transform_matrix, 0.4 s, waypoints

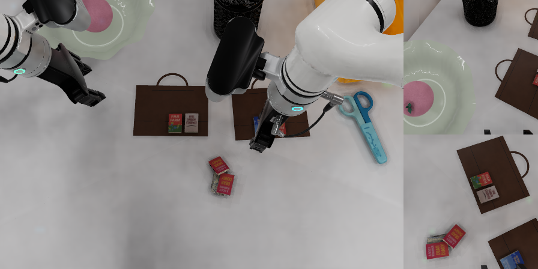R 395 -100 60, 9 12 -99, 93 -37 4, 40. L 468 156 82, 20 -31 -93, -90 -44 -5, 39. Camera 99 0 785, 37 -1 -93, -3 -100 0
right matrix: 0.360 0.929 0.091 0.395 0.922 -0.369 0.121 -0.100 0.146 0.041 -0.989 0.060; gripper: 0.040
left matrix: 0.393 -0.897 0.200 0.468 -0.843 -0.439 -0.311 0.156 0.367 -0.046 -0.929 0.082; gripper: 0.039

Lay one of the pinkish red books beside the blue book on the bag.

right matrix: 0.749 0.660 0.062 0.347 0.658 -0.751 0.050 -0.061 0.080 0.003 -0.997 0.071; gripper: 0.039
left matrix: 0.392 -0.898 0.200 0.468 -0.843 -0.438 -0.312 0.155 0.368 -0.046 -0.929 0.082; gripper: 0.038
